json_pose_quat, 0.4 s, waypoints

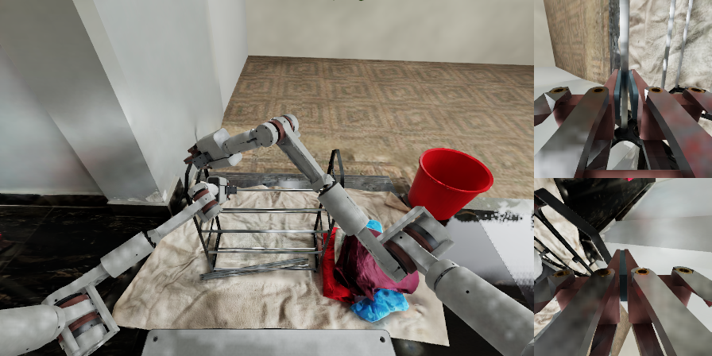R 661 225 574, 43 70 -57, 30 49 82, 0. L 768 148 326, 66 -12 -74, -74 0 -67, 8. Base. Camera 113 1 1051, 71 0 -71, 0 -100 0
{"right": {"position": [0.661, 0.225, 0.574], "rotation": [0.124, 0.242, 0.854, 0.445], "gripper": 0.000}, "left": {"position": [0.768, 0.148, 0.326], "rotation": [0.213, -0.644, 0.674, -0.294], "gripper": 0.008}, "base": [0.000, 0.000, 0.000]}

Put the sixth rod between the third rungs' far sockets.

{"right": {"position": [0.658, 0.214, 0.592], "rotation": [0.126, 0.243, 0.853, 0.445], "gripper": 0.015}, "left": {"rotation": [0.212, -0.644, 0.674, -0.294], "gripper": 0.000}}
